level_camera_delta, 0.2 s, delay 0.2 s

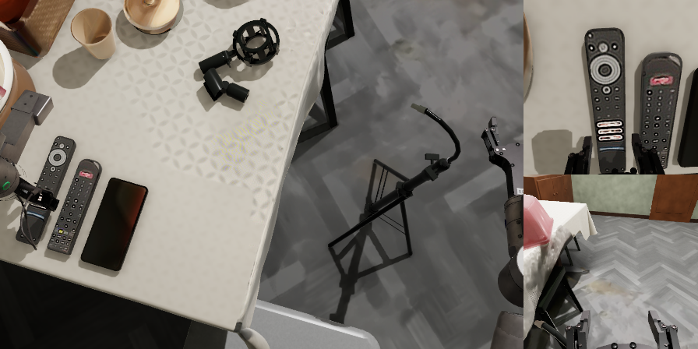R 413 871 316, 15 29 94, 99 -3 -14, 70. L -391 971 218, 0 100 -1, 96 0 -28, 49. Camera 1008, 0 96 26, 100 0 0

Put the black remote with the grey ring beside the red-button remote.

L506442526502500499519
